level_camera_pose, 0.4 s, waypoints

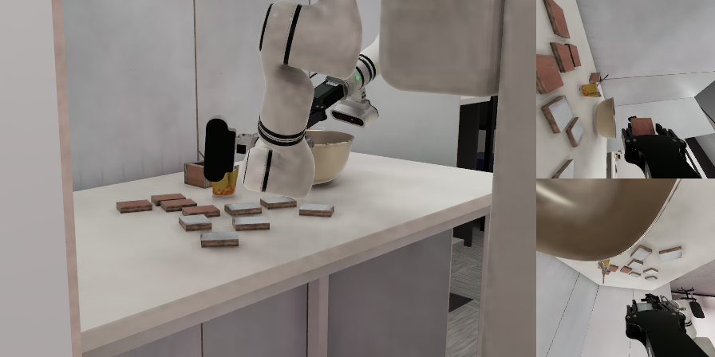R 33 172 1299, -70 40 -59, 69 15 -71, 41. L 15 155 1254, 3 -11 99, 10 -99 -11, 61. Camera 326, 0 21 98, 100 0 0
R508543575430540441569515429041 L504539564503489599510401489061

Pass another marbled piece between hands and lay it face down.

R508543575430540441569515429034 L504538569502488599509401488063
